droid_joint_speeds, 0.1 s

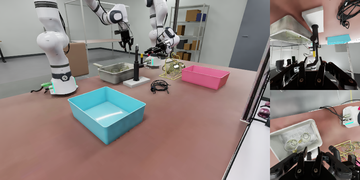R joints 48 -2 38 -128 -1 138 -78, 47 43 256, 6 19 -98, 24 95 20, 45. L joints 10 -11 -47 -160 -104 106 -29, 221 107 244, -24 -93 -27, 97 -26 3, 46. Camera 990 -823 429, -64 65 -40, 71 70 1

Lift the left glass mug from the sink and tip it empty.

[0.00, 0.24, 0.00, -0.19, -0.10, 0.43, -0.43, 0.50, 0.00, 0.00, 0.00, 0.00, 0.00, 0.00, 0.00, 0.47]
